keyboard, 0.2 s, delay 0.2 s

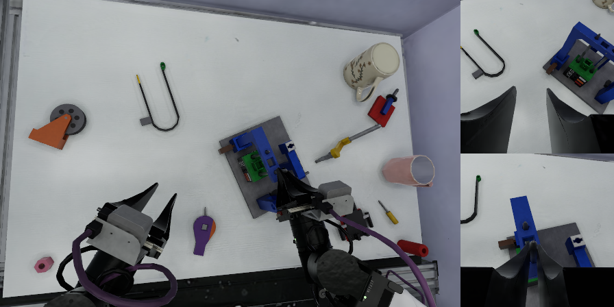R 227 496 25, -17 23 96, 98 0 18, 7. L -4 452 -11, 47 20 86, 88 -19 -43, 32. Camera 700, 23 97 12, 97 -23 0

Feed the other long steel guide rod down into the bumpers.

R> a1 z20
